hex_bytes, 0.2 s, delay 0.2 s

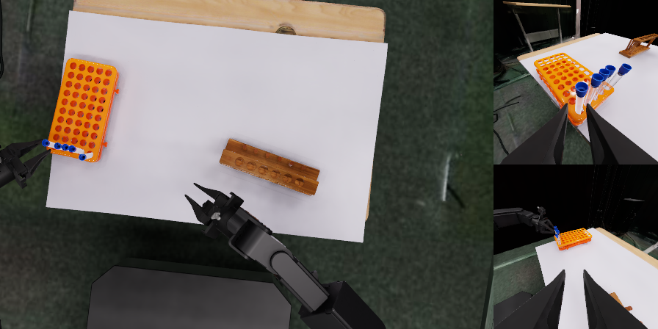R -113 1288 -13, -75 34 57, 61 0 79, 27. L -482 1428 91, 74 38 55, 61 -4 -79, 27. Camera 1507, 0 100 4, 100 0 0

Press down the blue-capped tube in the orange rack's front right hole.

800800800800800800B8B94E83D6E27EE80B807B7A
